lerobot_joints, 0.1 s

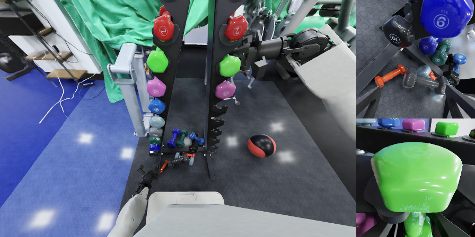R joints -49 -58 34 110 2 36 44, 568 -119 965, 24 92 -30, -1 32 95, 41. L joints -32 19 -11 -93 66 3 -7, 338 232 261, 76 -14 -63, 39 -68 62, 88. Torso joints -604. Base. Camera 159 58 1168, 57 -1 -82, 0 -100 0
{"right_j1.pos": -48.8, "right_j2.pos": -57.8, "right_j3.pos": 34.1, "right_j4.pos": 110.4, "right_j5.pos": 2.3, "right_j6.pos": 36.1, "right_j7.pos": 43.9, "right_grip.pos": 45, "left_j1.pos": -32.1, "left_j2.pos": 18.8, "left_j3.pos": -10.6, "left_j4.pos": -93.5, "left_j5.pos": 66.1, "left_j6.pos": 2.6, "left_j7.pos": -7.3, "left_grip.pos": 98, "t1.pos": -604.0, "forward.pos": 0.0, "left.pos": 0.0, "turn_left.pos": 0.0}

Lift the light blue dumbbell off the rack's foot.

{"right_j1.pos": -47.3, "right_j2.pos": -62.8, "right_j3.pos": 31.4, "right_j4.pos": 111.2, "right_j5.pos": -1.1, "right_j6.pos": 37.1, "right_j7.pos": 43.4, "right_grip.pos": 52, "left_j1.pos": -32.1, "left_j2.pos": 18.8, "left_j3.pos": -10.6, "left_j4.pos": -93.5, "left_j5.pos": 66.1, "left_j6.pos": 2.6, "left_j7.pos": -7.3, "left_grip.pos": 98, "t1.pos": -604.0, "forward.pos": 0.0, "left.pos": 0.0, "turn_left.pos": 0.0}
